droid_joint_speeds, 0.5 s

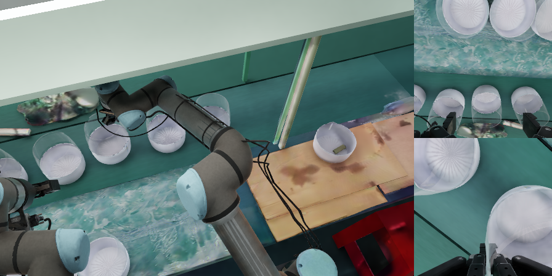R joints 113 -40 49 -116 -95 -17, 776 138 171, 31 4 -95, -60 78 -16, 7. L joints 73 -125 111 -103 -82 -16, 379 371 432, 47 1 -88, -3 100 0, 88. Camera -124 72 1239, 53 -18 -82, -33 -95 0

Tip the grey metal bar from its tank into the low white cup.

[0.00, 0.03, 0.10, -0.13, 0.00, 0.00, 1.00, 0.00, 0.00, 0.00, 0.00, 0.00, 0.00, 0.00]
